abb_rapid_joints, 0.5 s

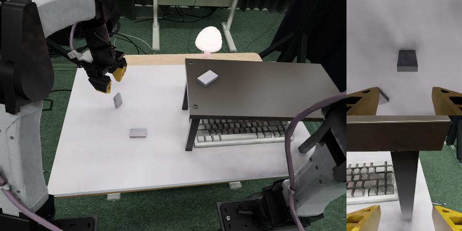R joints -96 78 36 -49 -65 -91, 132 -451 123, 91 -9 -41, -9 -100 0, 50. L joints -17 123 108 -77 5 -76, 389 120 102, -6 -7 -100, 86 -51 -1, 51. Camera -86 13 558, 60 -12 -79, -11 -99 6
T_ROB_R: MoveAbsJ [-95.9,78.2,35.9,-48.7,-65.1,-91.1], vmax, fine, tool0;
T_ROB_R: g_MoveTo 50.3;
T_ROB_L: MoveAbsJ [-16.5,123.2,107.9,-76.7,5.2,-75.6], vmax, fine, tool0;
T_ROB_L: g_MoveTo 50.5;

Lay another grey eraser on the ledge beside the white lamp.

T_ROB_R: g_MoveTo 50.0;
T_ROB_L: MoveAbsJ [-17.1,124.9,97.5,-64.5,5.2,-75.8], vmax, fine, tool0;
T_ROB_L: g_MoveTo 50.1;
